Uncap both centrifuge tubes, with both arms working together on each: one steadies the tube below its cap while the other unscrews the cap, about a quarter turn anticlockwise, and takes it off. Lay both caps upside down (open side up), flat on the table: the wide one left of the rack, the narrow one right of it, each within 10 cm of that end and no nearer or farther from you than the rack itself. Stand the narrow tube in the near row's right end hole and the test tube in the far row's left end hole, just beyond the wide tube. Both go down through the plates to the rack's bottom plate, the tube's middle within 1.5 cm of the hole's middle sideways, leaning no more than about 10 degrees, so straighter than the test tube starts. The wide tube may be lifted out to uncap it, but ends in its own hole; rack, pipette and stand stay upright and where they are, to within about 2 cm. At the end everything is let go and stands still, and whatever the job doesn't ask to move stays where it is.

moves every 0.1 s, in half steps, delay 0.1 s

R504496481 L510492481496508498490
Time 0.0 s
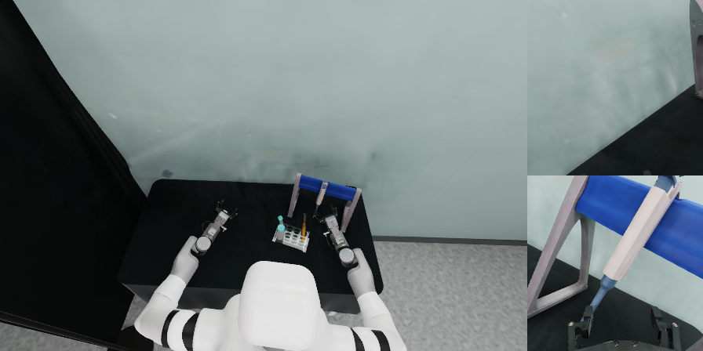C551 R577772413476507597591466525070e606750271 L461777420537513592584538461070e410747286

R506494463 L520482462491514495490
R502494447496494502488 L522474447489520495485
R493492440493488505488 L527472441489522495490
R495492454494490503492 L519478454492516497494
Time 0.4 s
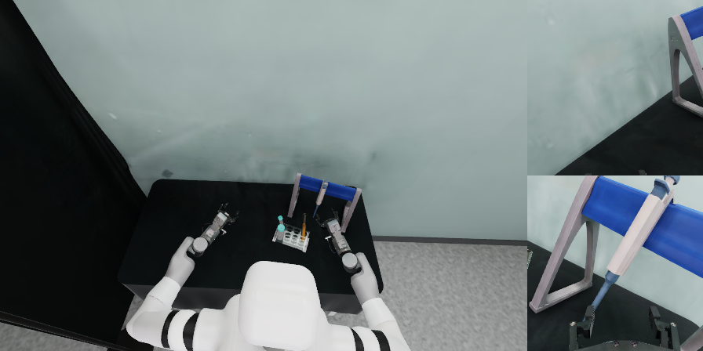C551 R576770403471508595590469530060e611747265 L467772410551518584579530446053e404743282

R481492454493486505487 L521478453491518495500
R465492444489480507489 L524476447489520493500
R466492448491482505492 L519476452490518497500
R460496450491482505500 L521478453490518497500
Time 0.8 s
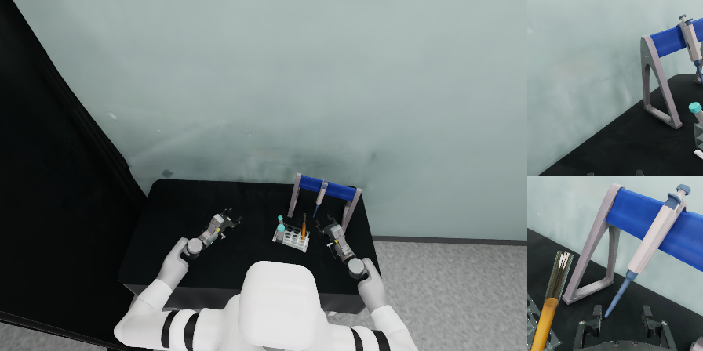C551 R570768393459513590587475543048e616742259 L472767400562522575572522434052e398738279

R450498449489478507500 L523476453491518495500
R448496448489478507500 L522476449491518495500
R470498469493488505500 L513488468494510499500
R465502472493488505500 L513486470494512499500
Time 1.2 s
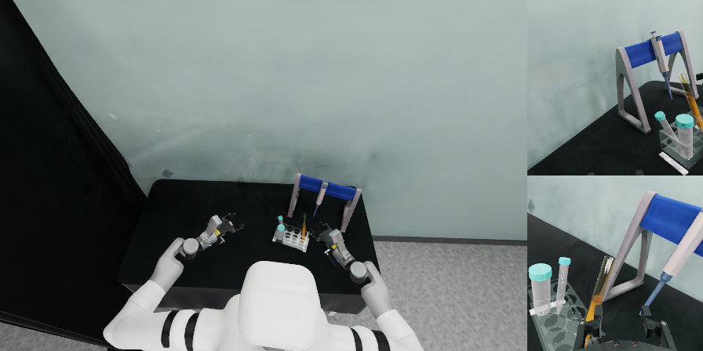C551 R562767386449516584582482554048e618739256 L476764392570524568565517426052e395734277

R446504466491482507500 L519480458491518495500
R433506459489478507500 L521476451491518495500
R459504474493486505500 L513486470494510499500
R462504486494488505500 L515486470494512499500
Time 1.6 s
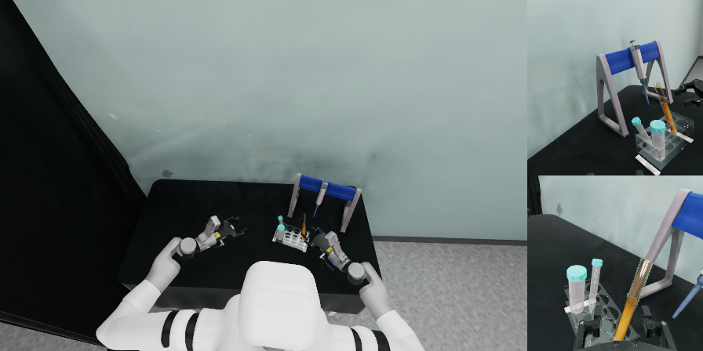C551 R552768379438519577576489564048e619739256 L480760384577525558558511419052e392730277

R454508487493484507500 L518482464492514497500
R452508487491484507500 L516482464494512497500
R463506492493488505500 L513486470496510496500
R475504495496492502500 L508494481496508498500
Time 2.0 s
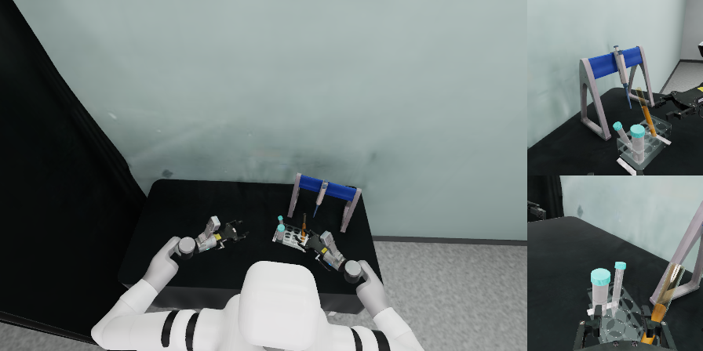C551 R544769377430520569569496572048e618740259 L483757377583526550550505414052e390727276

R480506498496494502500 L506494485496506498500
R480506500496494502500 L506490485498506498500
R480504500496494502500 L506490485498506498500
R484504500496494502500 L505494487
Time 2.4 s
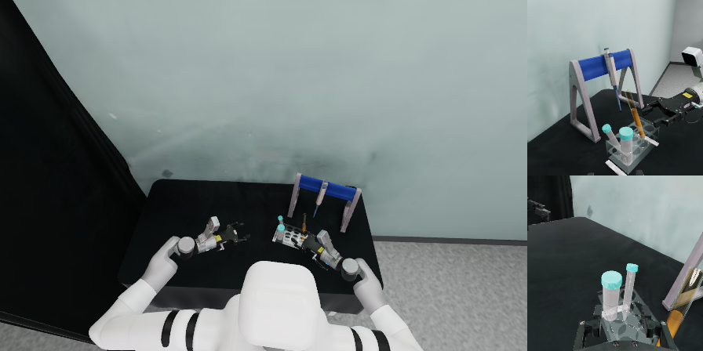C551 R540770376427521565566498575048e617742261 L485756374585526545546502411052e389726276

R484504500496494502500 L505494489498504500500
R484504500498496502500 L505494487498506500500
R484504500498496502500 L505492489498506498500
R490504499 L503492494
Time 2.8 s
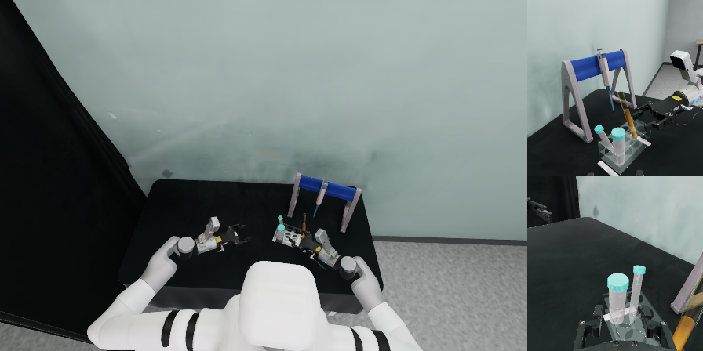C551 R537771376425521562564501577048e616743263 L486755372587526542543500410052e389725276

R496502500 L502496500
hold
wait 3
R487514510 L504496504504496502500
R476526521 L509492507508492503500
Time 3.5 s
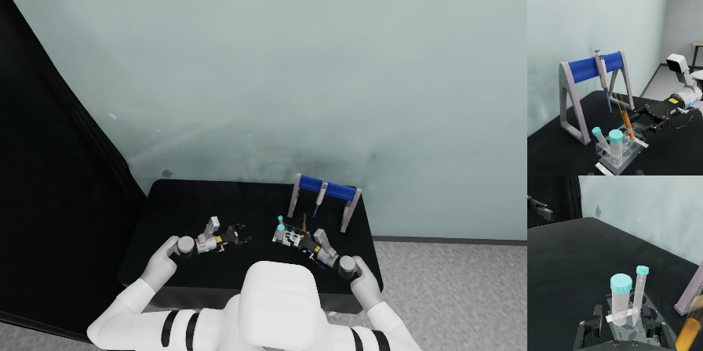C551 R535773378424521562563501577048e613745265 L486754373586526544545502411052e389725276

R465532528 L515488506513492505500
R462534535 L517486508517490504500
R462528535 L521484508519488504500
R463520532 L523486505517488504500
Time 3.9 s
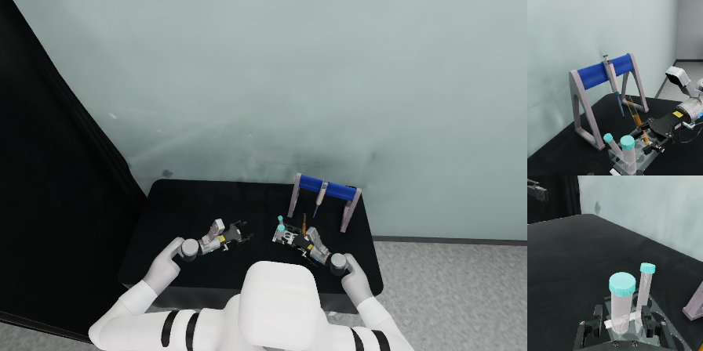C551 R528780383424521562563501577048e608749270 L489751375581523553551514415052e390727275

R471510525 L523486505517490504500
R478506519 L523486505517490504500
R487504514 L525486505519490504500
R491504509 L527486505520492502500
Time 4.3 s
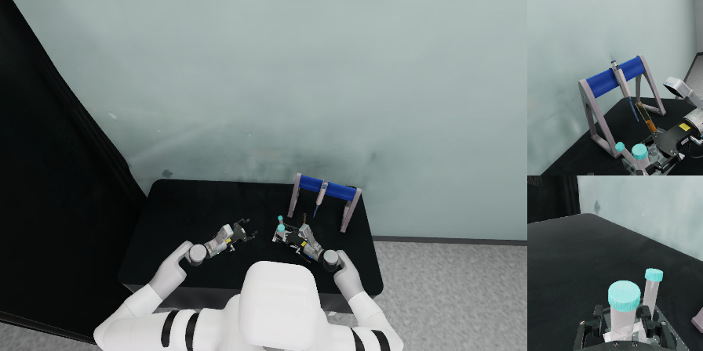C551 R523782387424521562563501577048e604751274 L493748377576519563557527423052e392731275

R497500506500500500460 L528486503520494502500
R498498502500500500460 L527486503520494502500
R500500502500500500465 L528486503520494502500
R500500500500500502473 L529488505521494504500
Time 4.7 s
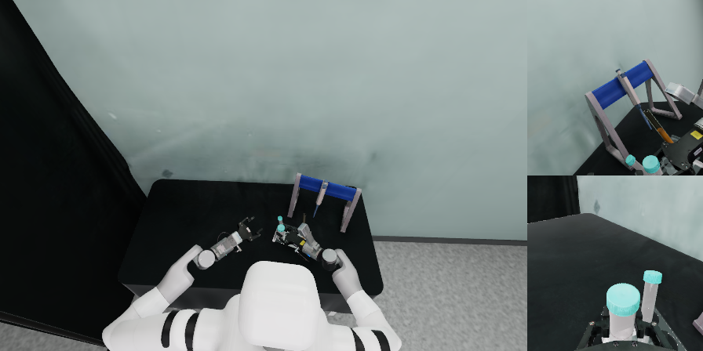C551 R523782388424521562563501577028e603751275 L498746378572511569561540431052e396736275

R500490500502500502473 L528486503522496501500
R500478500502500500474 L527488503522498501500
R502458500 L526494501520498502500
R502440502504500502490 L526492501520498502500
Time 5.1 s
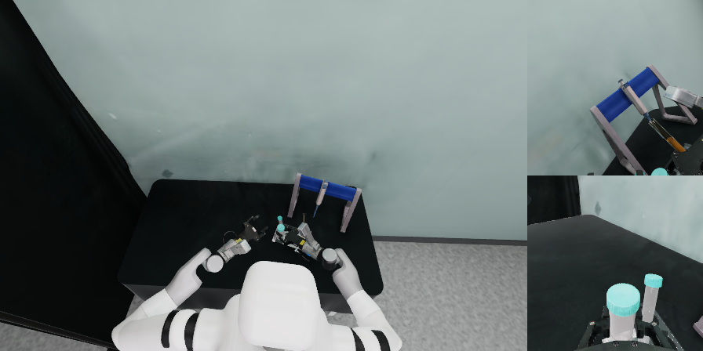C551 R522776387424521561563501578028e604750275 L504743379570499572561553442052e401741276

R504428500 L524494501518498502500
R504424498 L522496501518500502500
R504438500 L516498500514500500500
R509442487503498510490 L516498500514500502500
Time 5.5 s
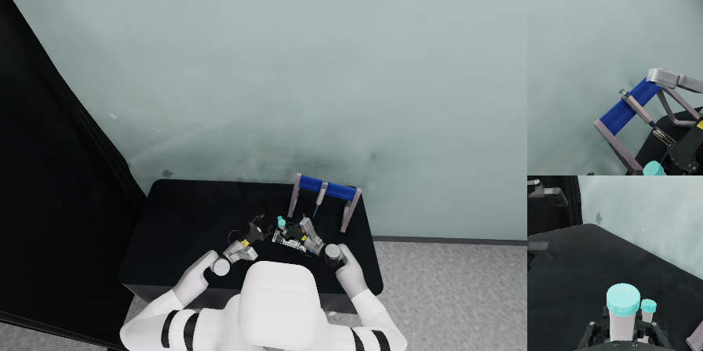C551 R523763386423518561562501578028e608748274 L508742379569491571561561449052e404744277

R513436474500494516490 L522494500520500502500
R512460481499496510490 L516496500512500501500
R516474468500494516490 L516498498510502501500
R522474447499488526490 L518494498518502502500
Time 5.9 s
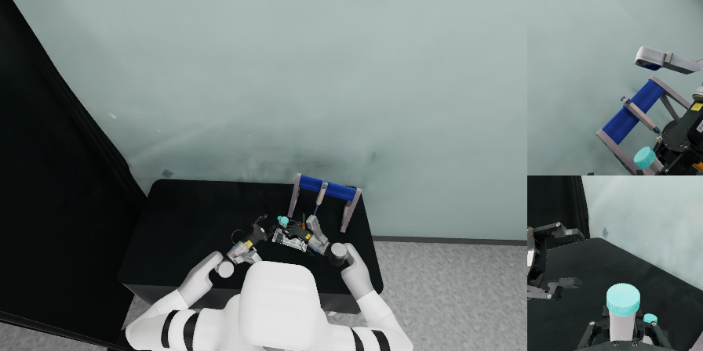C551 R524755381419510557558508581028e610747271 L511740378570485570560567455052e407746278

R520488465498494516490 L514498498512502501500
R520488464496492517490 L514500498512502501500
R522474445493484527490 L518494496520504502500
R530476442489482527490 L522496496520504502500
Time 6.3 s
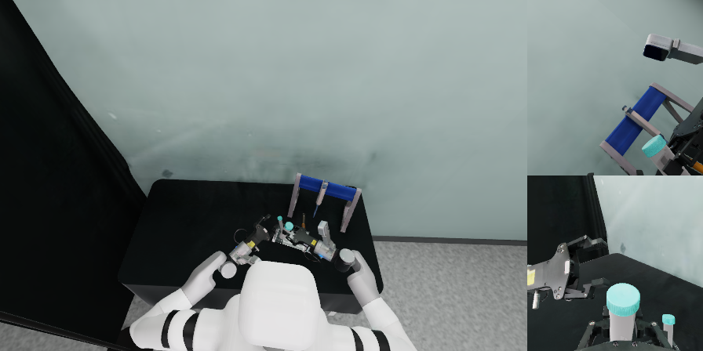C551 R529750370412496548546522586028e613745264 L515739377572475565558573464052e410748281

R528478444489482525490 L522496496520504502500
R524478449487482524490 L521496494522506501500
R521478453482480520490 L520496496522506501500
R518476460480478516490 L517494494520508502500
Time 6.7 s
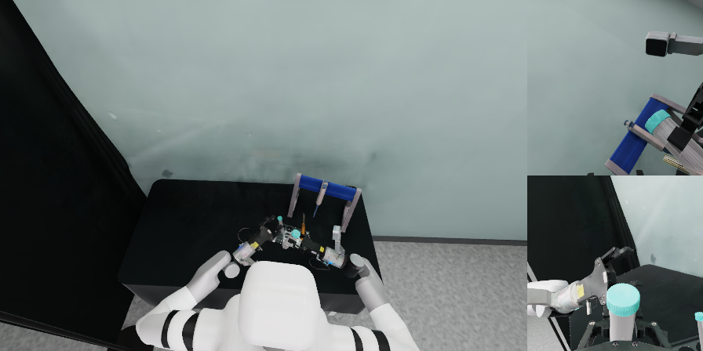C551 R532744359407485535527539588028e616742261 L519738376575466557556579474052e413749284

R516474464478478515490 L517494492520510502500
R513474470477478513490 L515494492520510502500
R509474475475480511490 L515494492518510502500
R506476479473480507490 L515494490518510500500
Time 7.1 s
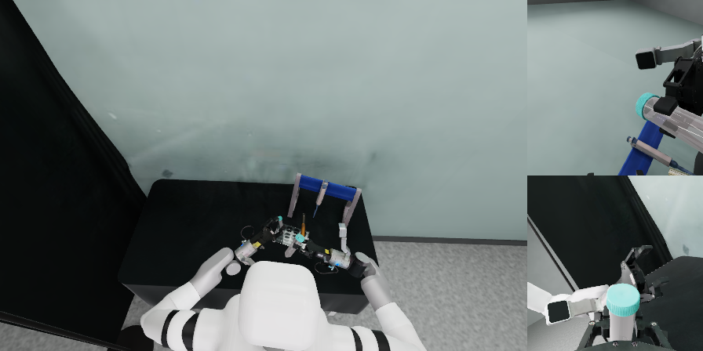C551 R534740353405481524510555583028e619739262 L522736374578460547554582481052e415750287

R502478480473480507490 L513494490520510500500
R498476486472480505490 L513494490520512502500
R497478490470482503490 L513494490518512502500
R498478496470484501490 L509492489518512500500
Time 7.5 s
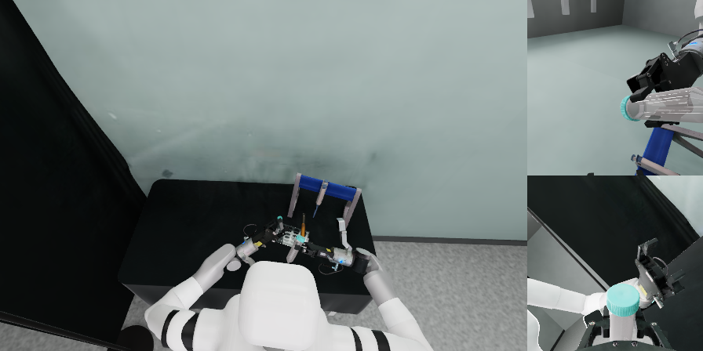C551 R534735349403481514496572569028e621737265 L525734371582454534552585489052e417750292

R496480496470484501490 L507492487516514498500
R496480500470484501490 L505492489516516500500
R494482503468486500490 L505492487516516500500
R493482507468488498490 L505492487516514500500
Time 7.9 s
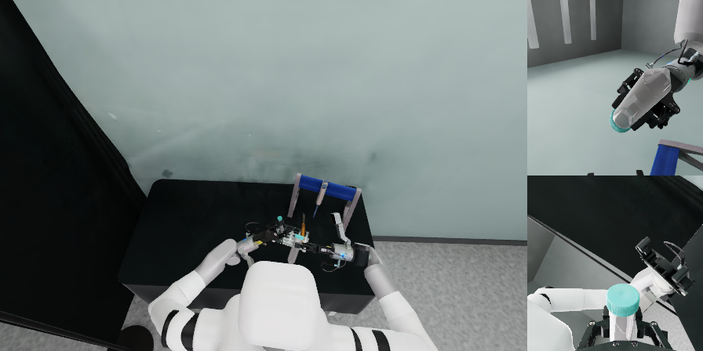C551 R533731348402483506488587548028e621736270 L526732367585450519552585493052e419749297

R491484507472490497490 L505494487514514500500
R494490505484494500490e516474520 L504494496508510499500
R494492505484494500490e523466522 L502494496508508499500
R494494505477492497490 L503496490512510499500
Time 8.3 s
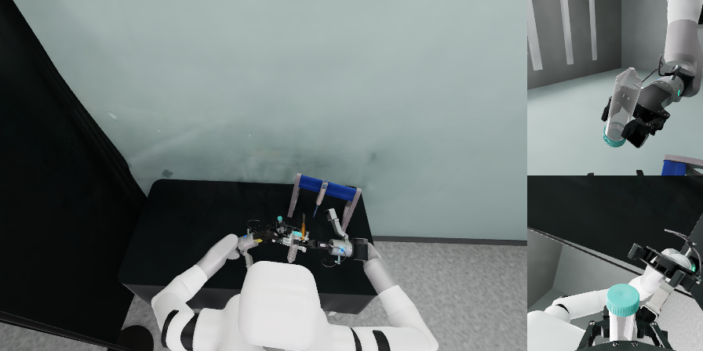C551 R531729349401484503486594532028e623733274 L527731365585449507552585496052e421748302

R494492505479494496490 L503496494510510499500
R496492504482494498490e514470521 L503496494508510501500
R496492504482494498490e517462524 L503496492508510501500
R499498506489496495490 L502496498506504499500
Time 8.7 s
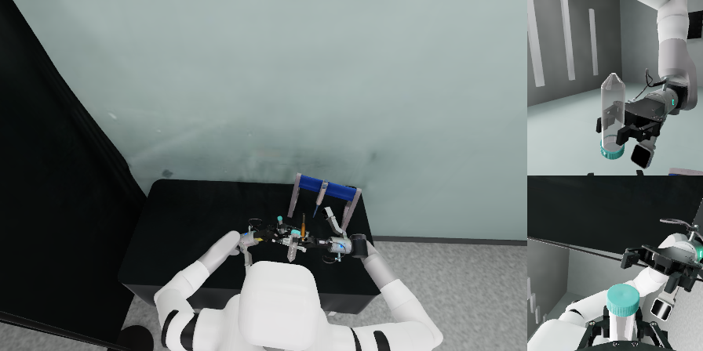C551 R530727350401485501486598516028e625729278 L527730363585448497552586498052e422747305

Le495492511
Le493492507
hold
hold
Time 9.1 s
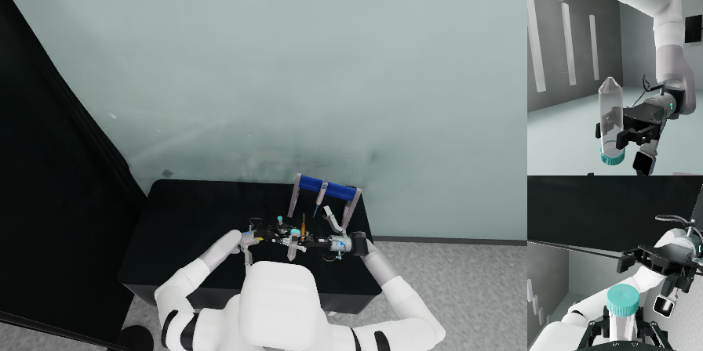C551 R530727350401487500487598515028e626727279 L527730363585448497552585499052e422746306

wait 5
L509492495
L521486488
L528480481
L530480479500504500500
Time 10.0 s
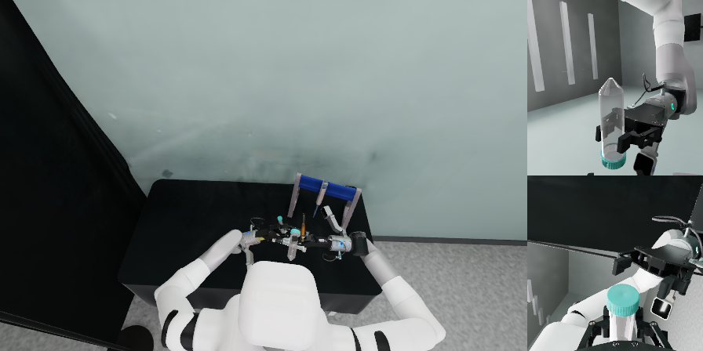C551 R530727350401487500487598515028e626727279 L531727361586448497552586499052e423746306

L524484479
L520486482
L515490486
L511494489
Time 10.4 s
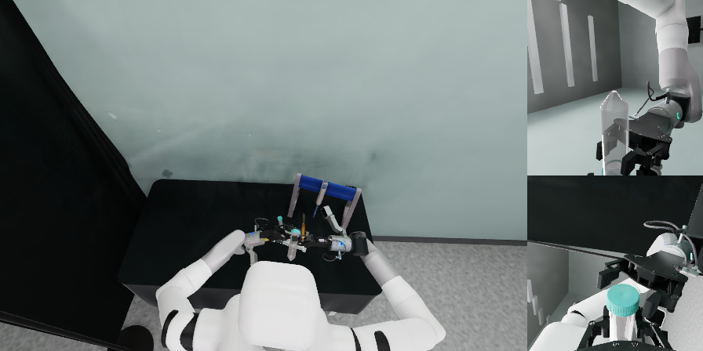C551 R530727350401487500487598515028e626727279 L534725359586449496552586499052e423746306

L507498493500500500460
L504500496500500500460
L504502496500500500460
L502500496500500498468
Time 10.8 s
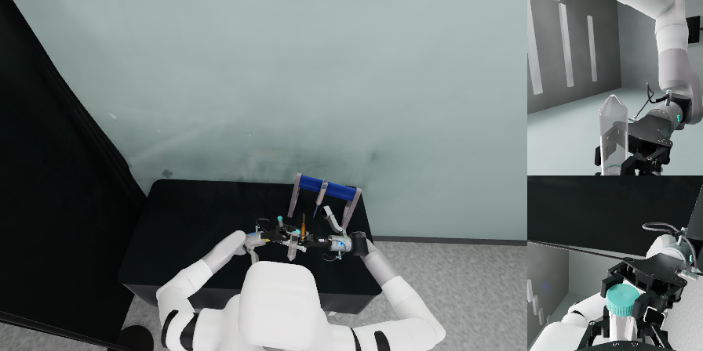C551 R530727350401487500487598515028e626727279 L535725359586449496551586500033e423747306

L502498496500500498468e496496504
L502498496500502500468e497494506
L502500496503500510490
L502500496504498520490
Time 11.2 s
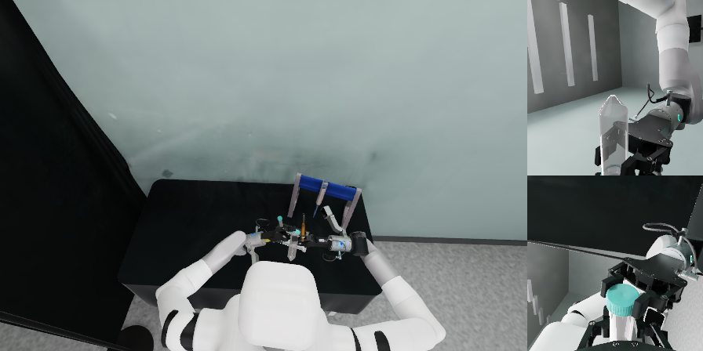C551 R530727350401487500487598515028e626727279 L535725359587450497550587500033e421745307

L502500496507498529490
L502500496510498535490
L500500496510496537490
L500500496510496537490
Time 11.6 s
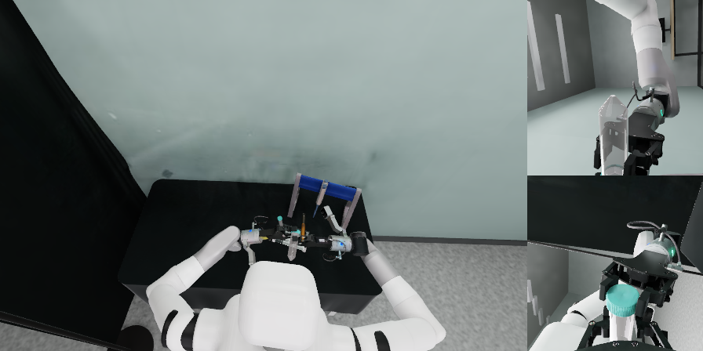C551 R530727350401487500487598515028e626727279 L535726359596473497528596505033e414740308

L500500496510496537490
L500500496510496537490
L500500496510496537490
L500500496510496537490
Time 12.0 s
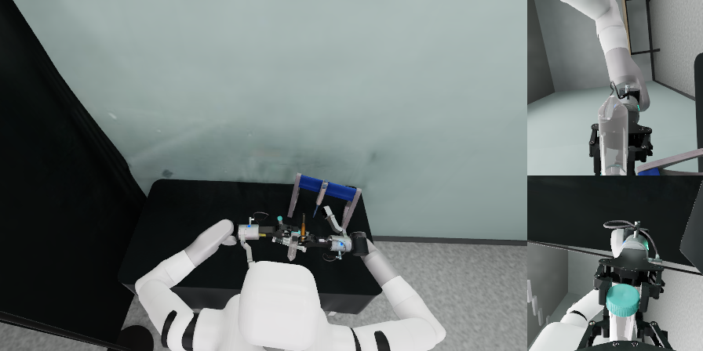C551 R530727350401487500487598515028e626727279 L535726359600500500500599512033e408732310

L500500496508496537490
L500500496508498537490
L500500496510498537490
L502500498510496537490
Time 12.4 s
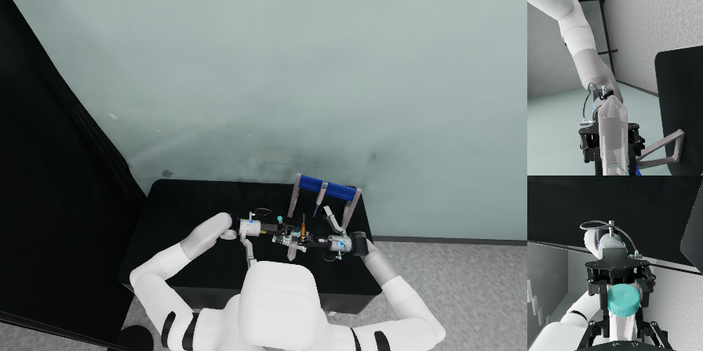C551 R530727350401487500487598515028e626727279 L535727359595530504469593518033e407723317

L502500498508496537490
L502500498508496537490
L502500498508496537490
L502500500508496537490
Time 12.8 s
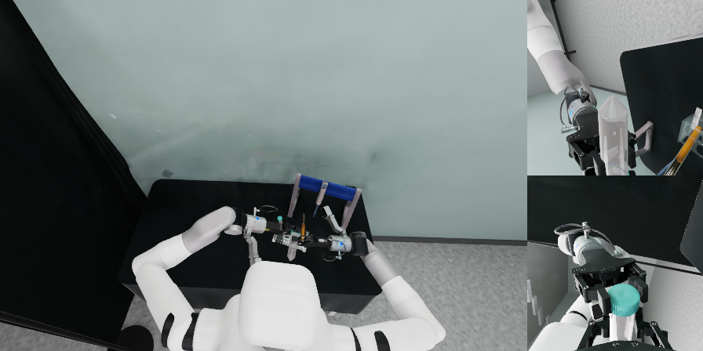C551 R530727350401487500487598515028e626727279 L535727359585552509447582521033e410717323

L502500500508496537490
L502500500510496537490
L502500502508498535490
L502502502506496532490
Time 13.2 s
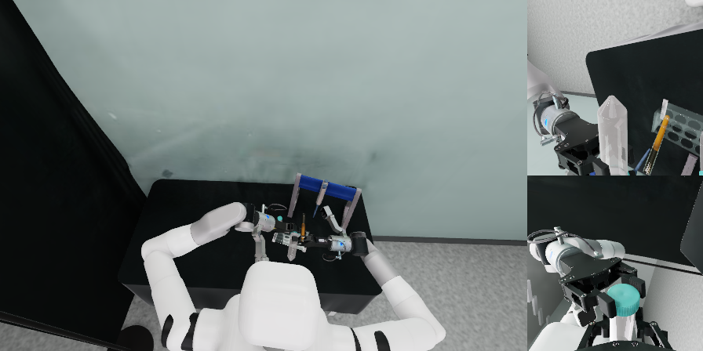C551 R530727350401487500487598515028e626727279 L534727359568572515427564525033e416708331

L503500508504498518490e515440522
L503500512e495446509
L500500516
R496502496 L500502514
